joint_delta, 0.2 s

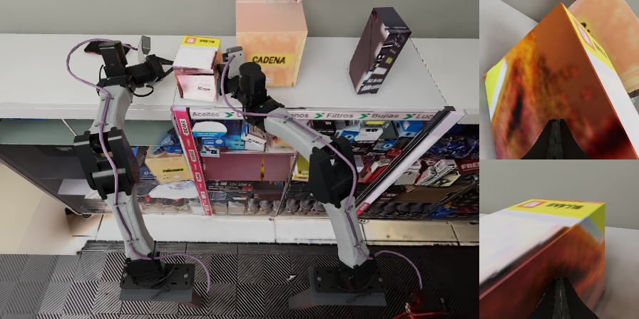R joints 34 132 116 13 1 8, 568 111 102, 83 55 -5, 54 -83 -14, 0. L joints 12 123 113 -13 59 -30, 581 260 99, 65 -74 -20, -38 -54 75, 0. Camera -116 37 643, 54 1 -84, 2 -100 0

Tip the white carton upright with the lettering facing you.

R487465430541478462501 L519498498485520554500
